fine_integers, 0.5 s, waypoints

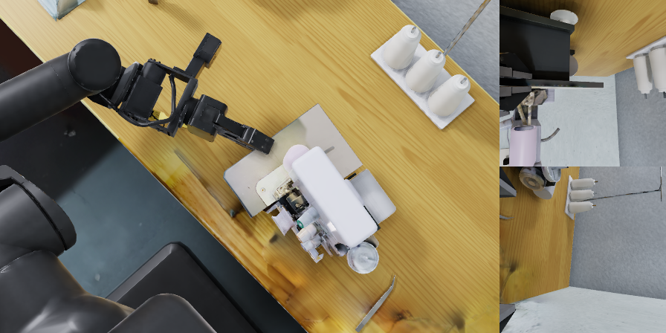R 252 -226 169, 95 15 -28, 16 -99 2, 107. L 344 187 117, 41 -91 -12, -1 -14 99, 9. Camera 165 18 1053, 15 16 -98, 74 -67 0
25154,-22596,16913,-24363,-2144,-18318,10660,34403,18713,11704,16773,3073,3617,945

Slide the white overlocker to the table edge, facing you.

25154,-22596,16912,-24363,-2144,-18318,10660,31182,17092,13592,16070,3933,4433,0
